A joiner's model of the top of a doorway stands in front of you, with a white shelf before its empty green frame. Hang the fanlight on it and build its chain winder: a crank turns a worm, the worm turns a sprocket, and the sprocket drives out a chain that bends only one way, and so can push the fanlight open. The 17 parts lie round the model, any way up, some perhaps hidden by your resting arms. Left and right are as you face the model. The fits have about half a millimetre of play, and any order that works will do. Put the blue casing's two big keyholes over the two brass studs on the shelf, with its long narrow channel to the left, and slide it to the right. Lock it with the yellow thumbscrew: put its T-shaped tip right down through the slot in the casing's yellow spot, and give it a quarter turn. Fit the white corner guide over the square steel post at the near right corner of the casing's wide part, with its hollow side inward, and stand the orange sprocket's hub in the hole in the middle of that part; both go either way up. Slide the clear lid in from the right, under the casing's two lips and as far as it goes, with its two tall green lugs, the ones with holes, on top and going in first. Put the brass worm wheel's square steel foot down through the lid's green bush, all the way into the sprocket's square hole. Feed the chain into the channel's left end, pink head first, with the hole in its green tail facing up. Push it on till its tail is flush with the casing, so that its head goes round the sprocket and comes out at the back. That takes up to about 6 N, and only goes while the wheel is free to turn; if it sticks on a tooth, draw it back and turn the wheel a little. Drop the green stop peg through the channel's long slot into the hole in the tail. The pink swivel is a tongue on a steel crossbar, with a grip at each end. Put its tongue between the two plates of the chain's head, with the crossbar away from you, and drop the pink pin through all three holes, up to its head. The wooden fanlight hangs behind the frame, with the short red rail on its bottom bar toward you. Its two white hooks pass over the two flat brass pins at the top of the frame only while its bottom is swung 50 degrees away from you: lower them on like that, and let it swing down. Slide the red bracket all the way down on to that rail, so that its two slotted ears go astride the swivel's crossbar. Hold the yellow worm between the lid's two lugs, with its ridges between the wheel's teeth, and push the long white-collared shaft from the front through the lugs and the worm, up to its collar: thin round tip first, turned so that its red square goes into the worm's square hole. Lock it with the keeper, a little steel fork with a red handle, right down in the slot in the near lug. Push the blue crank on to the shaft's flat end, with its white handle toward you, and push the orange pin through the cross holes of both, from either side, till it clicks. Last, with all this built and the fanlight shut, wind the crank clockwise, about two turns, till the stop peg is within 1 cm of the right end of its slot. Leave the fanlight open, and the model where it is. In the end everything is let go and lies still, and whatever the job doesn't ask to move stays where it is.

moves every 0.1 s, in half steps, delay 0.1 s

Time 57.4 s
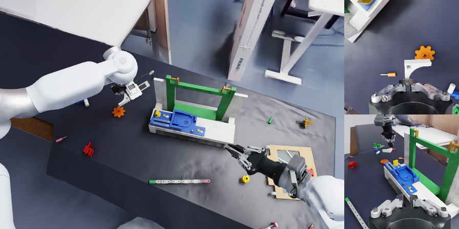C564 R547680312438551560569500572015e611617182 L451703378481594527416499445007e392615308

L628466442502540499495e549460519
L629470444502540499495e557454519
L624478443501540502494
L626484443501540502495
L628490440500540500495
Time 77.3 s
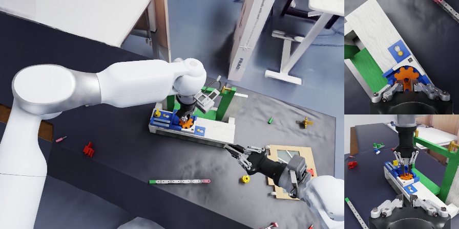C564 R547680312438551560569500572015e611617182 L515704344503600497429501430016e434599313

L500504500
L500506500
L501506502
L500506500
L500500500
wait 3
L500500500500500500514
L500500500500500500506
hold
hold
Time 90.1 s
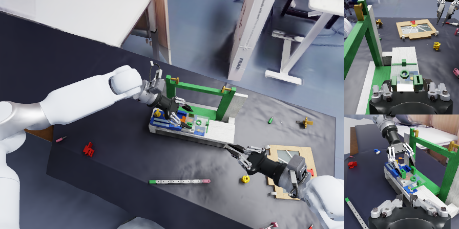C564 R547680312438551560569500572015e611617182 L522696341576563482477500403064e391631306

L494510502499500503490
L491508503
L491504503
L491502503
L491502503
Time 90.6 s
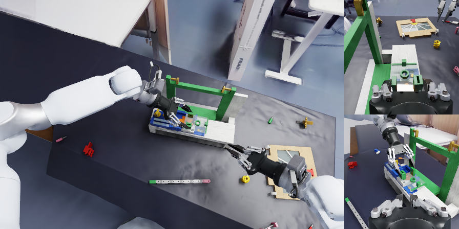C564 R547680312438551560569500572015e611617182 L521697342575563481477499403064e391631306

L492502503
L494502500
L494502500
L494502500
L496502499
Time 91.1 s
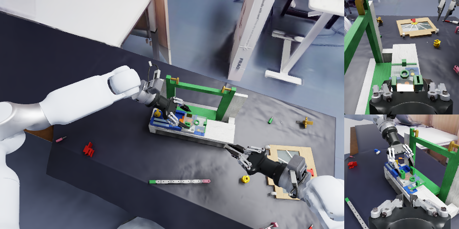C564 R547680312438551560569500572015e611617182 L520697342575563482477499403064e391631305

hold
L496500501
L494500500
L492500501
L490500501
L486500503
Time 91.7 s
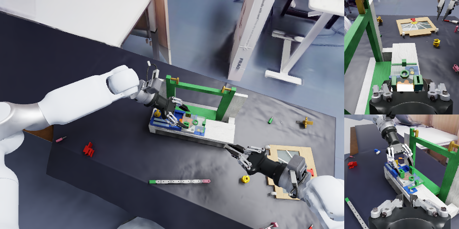C564 R547680312438551560569500572015e611617182 L519697342575563482477499403064e390631305

L487500504
L487500504
L487500504
L487500504
L487500504
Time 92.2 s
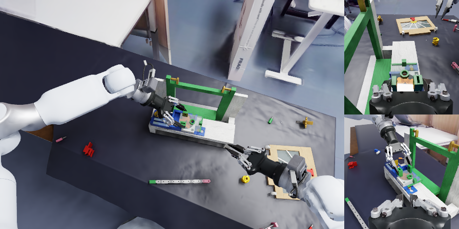C564 R547680312438551560569500572015e611617182 L516697343575563481477499403064e388630304

L486500503
L486500503
L486500503
L486500503
L487500504
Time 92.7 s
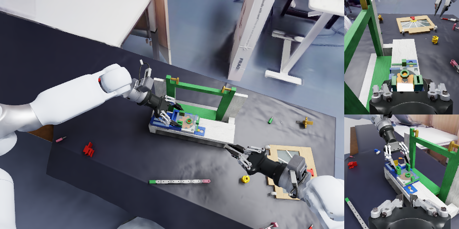C564 R547680312438551560569500572015e611617182 L512697344575563481477499403064e386630303

L489500504
L491500503
L491500503
L491500503
L494500502
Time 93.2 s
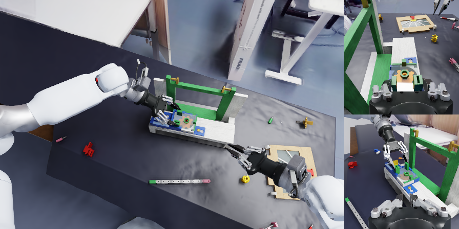C564 R547680312438551560569500572015e611617182 L510697344575563481477499403064e385630303

hold
hold
hold
R526506508496512508512 L498500501500500500514
R550514517492524513512 L498500501500500500508
R586528524486540520509 L500500500500500500505
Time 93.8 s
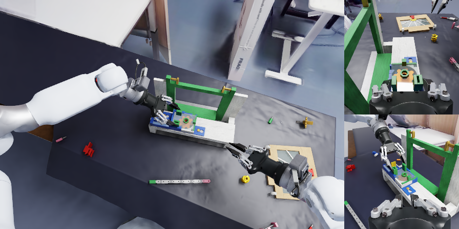C564 R550680313439549562573504568021e611617182 L509698344575564481477499403069e384629302

R602534527481550525500 L504498499
R613540527479552526500 L486482503
R611538528480550528500 L468466506
R611536528480552528500 L444458502501488497500
R609538529479552526500 L434458491501480496500
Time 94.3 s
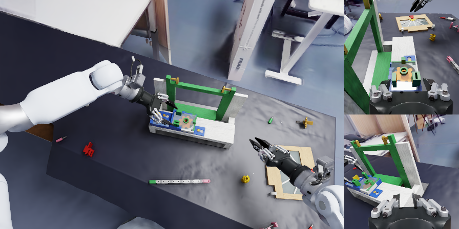C564 R576686322459548578590533527027e611618180 L504694345575564483478499402072e379627299

R605536530481550525500 L409462457499462492500
R608532531482550527500 L394466435501448489500
R610532531482550527500e500524519 L400476422499454492500
R610532531481552525500e501528523 L427476427499464492500
R610530531484552527500 L450482445498476494500
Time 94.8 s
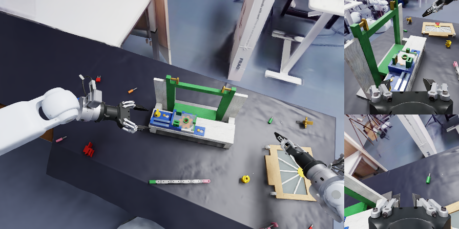C564 R605695330485555582579556477027e611621184 L480685337580558515517501402072e352620273

R608528531484550527500 L464488462499482496500
R611530530481552525500 L487494479499492498500
R611524534481552525500 L497502486
R611520536484552527500 L503502495
R615520535486552526500
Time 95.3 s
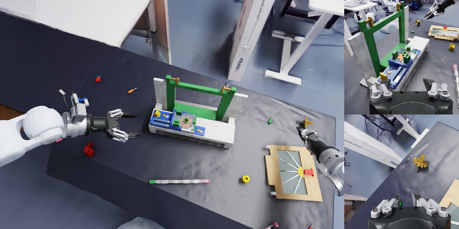C564 R632705338506569573541564436027e611627197 L473683331579556523528500404072e345615261

R602518527486544522500e484544571
R588514523489538516500e481546568
R562514515492528515500
R545512508495520510500
R529500505497512505500
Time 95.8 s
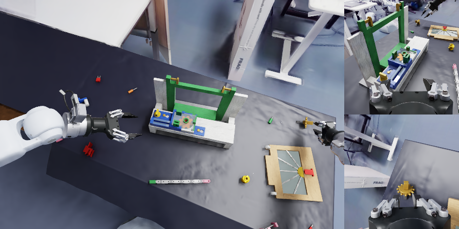C564 R652710344515578561507560421027e607635213 L474683331579557523528500404072e345615261

R511496502e494514506
R503496501e496514499
hold
hold
hold
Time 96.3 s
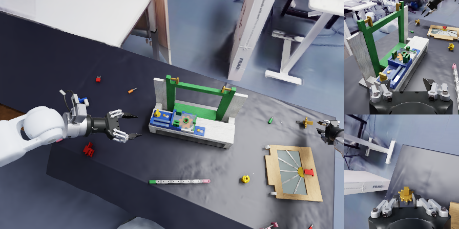C564 R655710344516579560503560420027e606637216 L474683331579557523528500404072e345615261

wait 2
R502518512500498500500
R503532522503496501500
R505536521501496502500
R511532513e481530532
R511522513e481528525
R504516511
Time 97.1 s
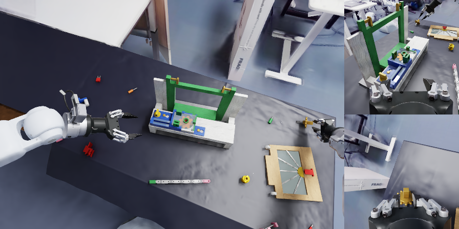C564 R655716349514579560506560420027e603641223 L474683331579557523528500404072e345615261

R506512506
R504510507
R505510509
R505510509
R506510506
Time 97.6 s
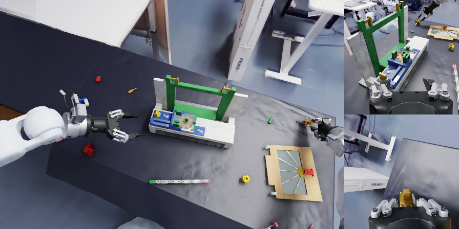C564 R655720352514579560504560420027e600643227 L474683331579557523528500404072e345615261

R504506505
R505502503
hold
R503498501502498499473
R500498500502498499473
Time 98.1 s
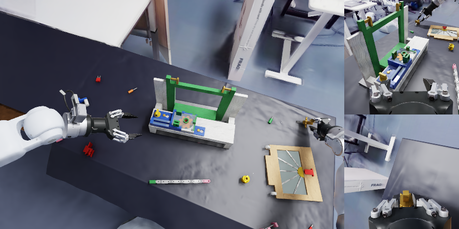C564 R656721353514578561505561421022e599644229 L474683331579557523528500404072e345615261

R503500497500500500484
R504500499500500500488
R502500499500500500488
R500500500500500500488
hold
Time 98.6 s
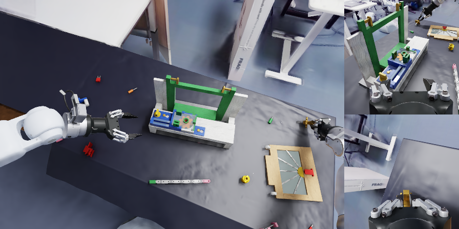C564 R656721352514578561505561421013e600643228 L474683331579557523528500404072e345615261

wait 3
R500484500
R500470500
R485446501503496497490
R468430500506492494490
R423432490508480487490
R386442481510470480490e525506399
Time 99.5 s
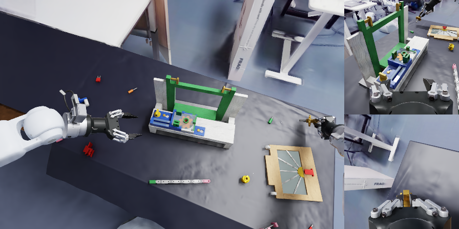C564 R652711350515577562510561422013e603641220 L474683331579557523528500404072e345615261

R364446478509464478490e518504403
R360442480512464479490
R366438478512464479490
R367442475509466478490
R367446475511466477490
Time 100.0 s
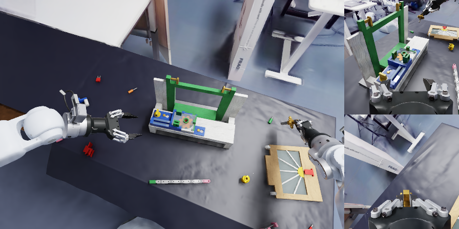C564 R622697344511569572545561435013e608638198 L474683331579557523528500404072e345615261

R367448475512466479490
R370454476509466478490e501494466
R368454483509464476490e499502477
R366458490511464477490
R370462495513464475490
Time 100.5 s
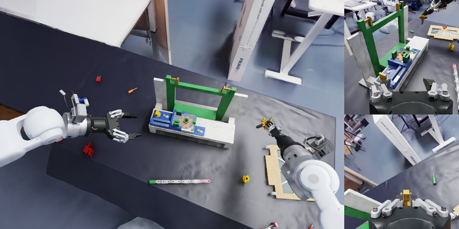C564 R589685338502561579574552458013e609635190 L474683331579557523528500404072e345615261

R367474500511462475490
R363478506511460475490
R365478514513460475490
R365484518512460473490e485546549
R365490524512460473490e481552561
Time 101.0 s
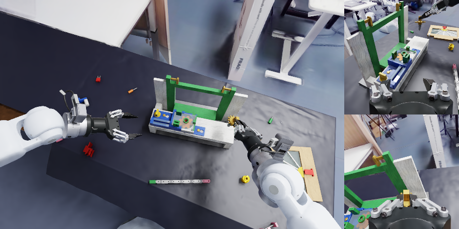C564 R556680339488554583594532492013e608639196 L474683331579557523528500404072e345615261

R364492529513460475490
R366494528512460473490
R369494529512460473490
R396500524509468478490
R424508519507476483490
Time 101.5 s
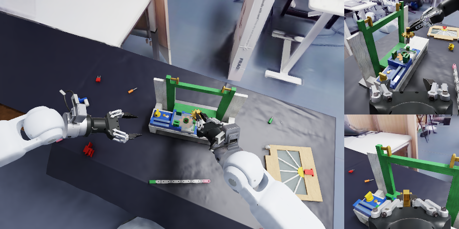C564 R521680346471551581595506530013e603648214 L474683331579557523528500404072e345615261

R464512512504488492490e498482532
R489514504e507476515
R505512503
R503508501
R501498504
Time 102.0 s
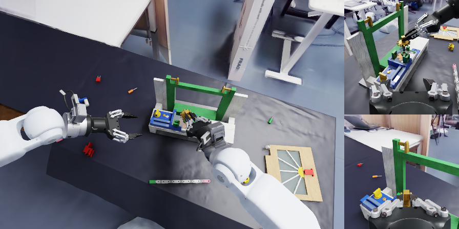C564 R514683347467551580593501537013e602646220 L474683331579557523528500404072e345615261

R501496502e504488505
Re504488505
R503496503
R501496504
R501496502
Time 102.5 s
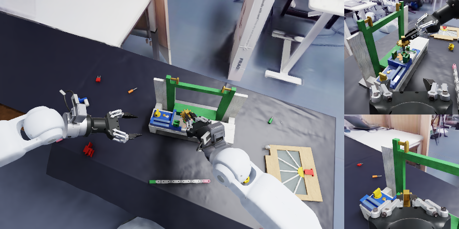C564 R514683347467551580593501537013e602645220 L474683331579557523528500404072e345615261

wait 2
R499500498503500501490
R501502496505500503490
R501512491
R499520492
R499514496e504488501
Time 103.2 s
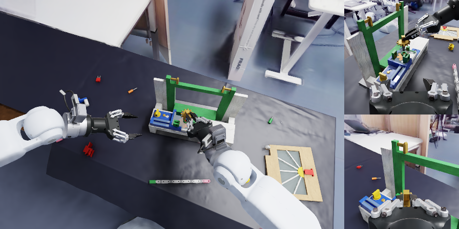C564 R515683347467548581593501537013e603645219 L474683331579557523528500404072e345615261

R499510498e505486503
R503504501
R503504501
R502506499
R500506500
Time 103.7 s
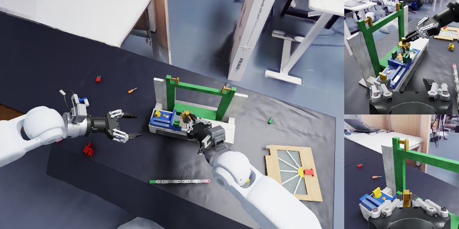C564 R514685347467548581593501537013e603644219 L474683331579557523528500404072e345615261

R500510500
R500514500
R499518498
R499520498
R499520498
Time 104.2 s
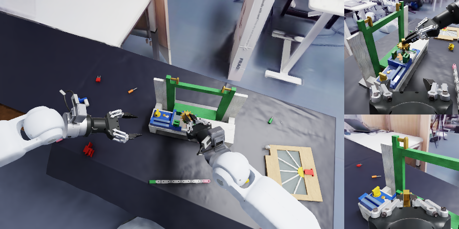C564 R514687347467548581593501537013e603644219 L474683331579557523528500404072e345615261

R499520498e501496502
R499518498e501496502
R500516500
R500514500
R500514500
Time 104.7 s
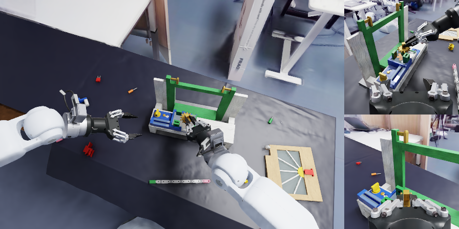C564 R514691347467548581593501537013e603645220 L474683331579557523528500404072e345615261

R500514500
R499512498
R499508498
R500504500
R500504500
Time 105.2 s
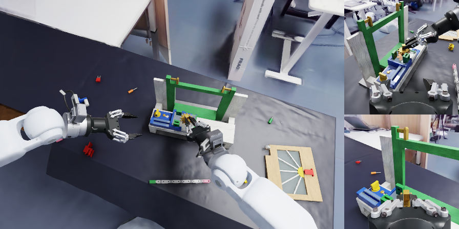C564 R514692347467548581593501537013e602645220 L474683331579557523528500404072e345615261

R500504500
R500504500
R500504500
R500504500
R500504500
R500504500500500500514
R500502500500500500509
R500502500500500500506
R499500498
R506490481
R513480464
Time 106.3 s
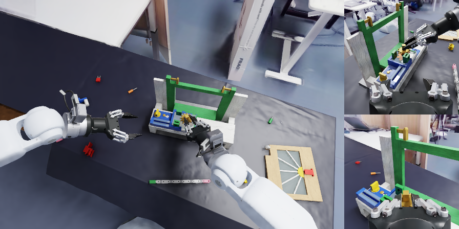C564 R515692347467548581593501537021e603644219 L474683331579557523528500404072e345615261

R517480450499494498500
R516484442499486496500
R514512428494466489506
R510538416490446484506
R523552416487444481500
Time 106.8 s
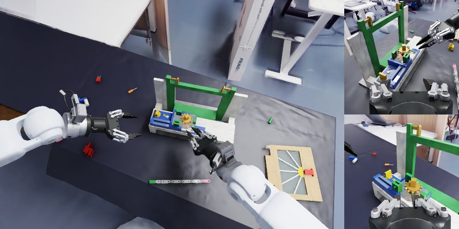C564 R516692330453552571583498556024e608637208 L474683331579557523528500404072e345615261

R526552420489444480500
R521550419490444482500
R522550421490444482500
R522550421489444480500e498500520
R517550420489444480500e495508529
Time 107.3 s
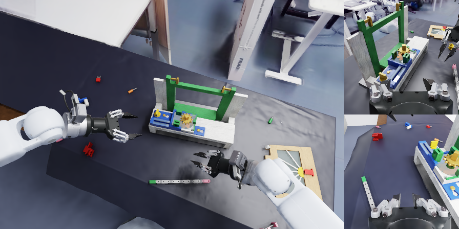C564 R520706306434568532540495591027e610629205 L474683331579557523528500404072e345615261

R512538435491452486500
R511532446492460490500
R509524463495472491500
R506518475496480493500
R502506489499490496500
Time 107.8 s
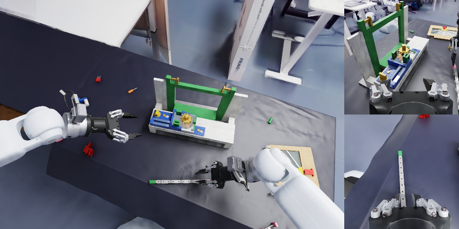C564 R522715289435576502503500600027e609630212 L474683331579557523528500404072e345615261

hold
hold
hold
R487516500
R477530499
R470532493
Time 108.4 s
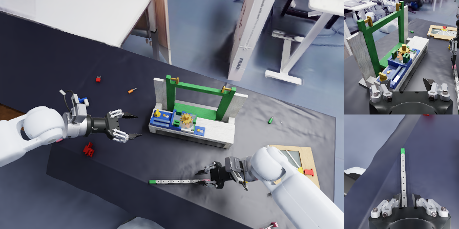C564 R521718289436577501501500600027e608631214 L474683331579557523528500404072e345615261

R477526495
R482522498
R487520498
R491514497
R491512499
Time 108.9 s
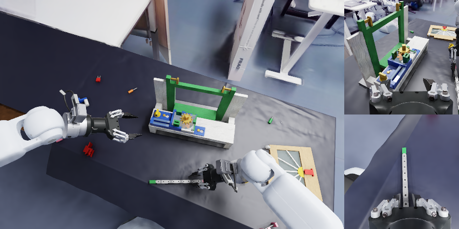C564 R516723289436577500500500600027e607634217 L474683331579557523528500404072e345615261

R489512499
R489514498
R491514497
R493510498
R497504499
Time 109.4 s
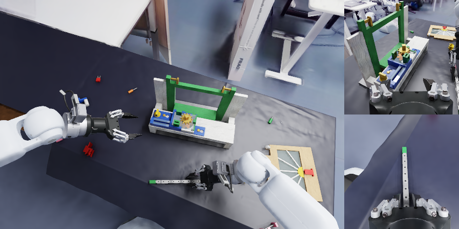C564 R514726288436577500500500600027e606635218 L474683331579557523528500404072e345615261

hold
R500502500498500501473
R500502500498500501473
R499502498500500500484
R499502498500498500489
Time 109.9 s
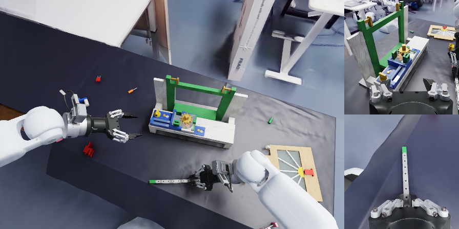C564 R514726289436577500501501600011e606636218 L474683331579557523528500404072e345615261

R499502498500498500489
R500502500500500500489
hold
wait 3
R500484500 L495498479513506496460
R500468500 L491498454525514494460
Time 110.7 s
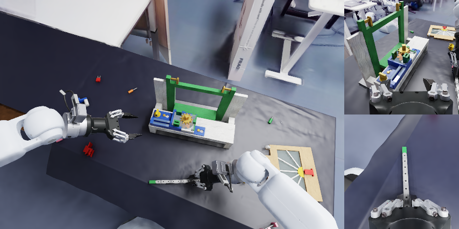C564 R514726288436577500500501600012e606636219 L474683330580555523527502404066e344614259

R499448509497502503490 L482508422535520492468
R496438518494506508490 L483504406547526488487
R494446532484512514490 L483508406547528488495
R493458540475518519490 L488508422547528488500
R492464551473520520490 L494508443549528488500
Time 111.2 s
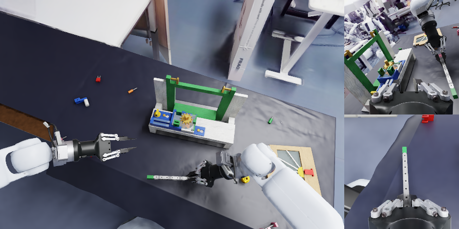C564 R512715291430572495506512599012e606634220 L471681312590536523507541409028e341607248

R493466549473520520490 L497508459549528488500
R493468547472520522490 L499510473549528488500
R492468545472520522490 L501508477549528488500
R491468541471522520490 L501508478549526490500
R489466535471522520490 L501508478549526490500
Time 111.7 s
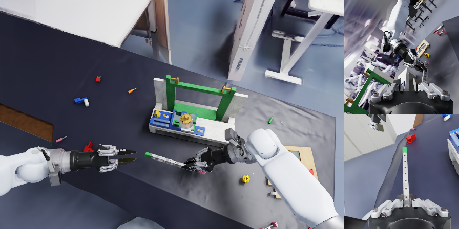C564 R509706301417555492518541589012e602638228 L472681303598516510493579439028e342610253

R487466530472520522490 L507506489549528488500
R484466527472520522490 L509506501551528487500
R481466519472520522490 L516504522553528488500
R482466515472520522490 L520502542553526488500
R479468507472518522490e503500495 L520500548545522489500e532554551
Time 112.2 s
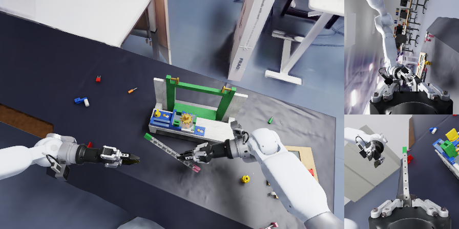C564 R505698307406535496522568570012e599643229 L476682301599505487493599485028e347619264

R476466504472518522490e506494492 L518502547537518492500e530548540
R477470495470518518490 L512502536527512493500
R473466490471518520490 L509500527520508496500
R469464483472518522490 L503500516510504499500
R468462481472520522490e515490470 L501498510
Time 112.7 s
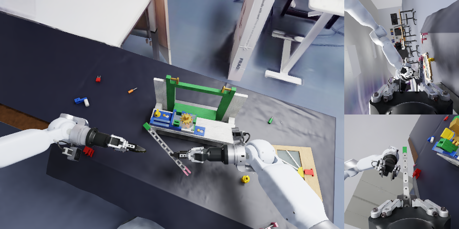C564 R498690308402516506517588544012e601645225 L480681308597503474500599512028e353628274

R468462479472518522490e516482473
R468468475471516520490
R470470480477514518490
R475476483480512517490 Le503488509
R484476491487510513490e509480495 Le503486509
